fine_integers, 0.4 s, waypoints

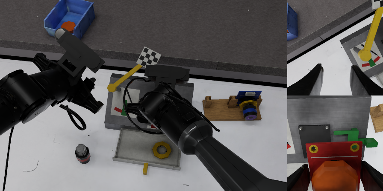R 412 -27 136, 49 -3 -87, 1 -100 4, 59. L 408 153 239, 75 -11 -65, -40 -85 -33, 33. Camera 18 -46 758, 57 10 -81, 18 -98 0
41179,-2716,13631,30046,296,7929,5949,40788,15277,23903,-26236,7950,-12481,3271

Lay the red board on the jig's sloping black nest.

42995,506,12148,30070,323,9833,1834,40767,15298,23890,-26223,7944,-12494,3406
